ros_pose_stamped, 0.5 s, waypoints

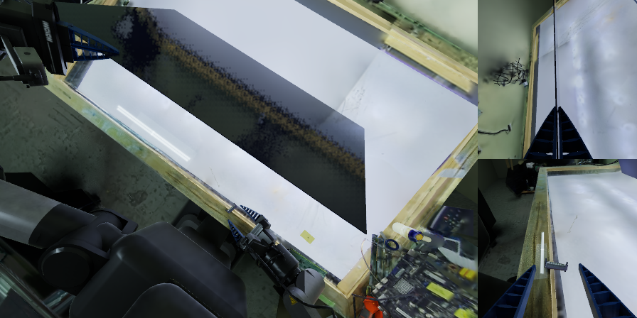R 165 -18 29, 6 90 -43, 100 -7 0, 60. L 357 387 335, 50 -65 -58, -76 -1 -65, 3. Camera 351 18 714, -5 10 -99, 58 -80 -11
right_pose: {position: {x: 0.1652, y: -0.0184, z: 0.0295}, orientation: {x: -0.619, y: -0.578, z: -0.390, w: 0.362}}
right_gripper: {position: 0.0598}
left_pose: {position: {x: 0.3570, y: 0.3868, z: 0.3348}, orientation: {x: 0.542, y: -0.704, z: 0.459, w: 0.001}}
left_gripper: {position: 0.0026}

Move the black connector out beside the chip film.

right_pose: {position: {x: 0.1636, y: -0.0003, z: 0.0111}, orientation: {x: -0.616, y: -0.577, z: -0.393, w: 0.365}}
right_gripper: {position: 0.0600}
left_gripper: {position: 0.0000}
